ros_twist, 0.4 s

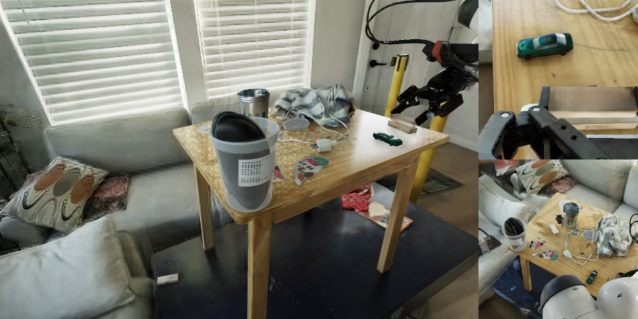R 387 -144 35, 33 76 -56, 91 -42 -3, 74. Camera 163 590 284, 70 -53 -48, -63 -78 -7

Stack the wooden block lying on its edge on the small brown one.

twist: {linear: {x: 0.000, y: 0.001, z: 0.000}, angular: {x: 0.00, y: -0.01, z: 0.00}}
gripper: {position: 0.088}
